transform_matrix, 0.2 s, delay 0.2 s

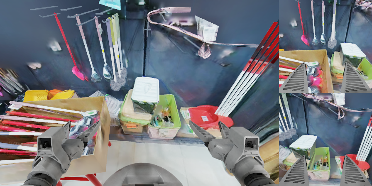R 341 -270 390, 93 -3 -37, -3 -100 1, 119. L 339 270 392, 93 3 -37, 3 -100 1, 119. Base. Camera 54 26 825, 75 0 -66, 0 -100 0
right matrix: 0.374 -0.028 0.927 0.341 0.003 -1.000 -0.031 -0.270 0.927 0.015 -0.374 0.390; gripper: 0.119
left matrix: 0.374 0.030 0.927 0.339 0.017 -1.000 0.025 0.270 0.927 0.006 -0.374 0.392; gripper: 0.119
base: 0.000 0.000 0.000

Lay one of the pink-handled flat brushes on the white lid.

right matrix: 0.375 -0.028 0.927 0.341 0.003 -1.000 -0.031 -0.270 0.927 0.015 -0.375 0.390
left matrix: 0.374 0.030 0.927 0.339 0.017 -1.000 0.025 0.270 0.927 0.006 -0.375 0.392
base: 0.004 0.015 -0.039
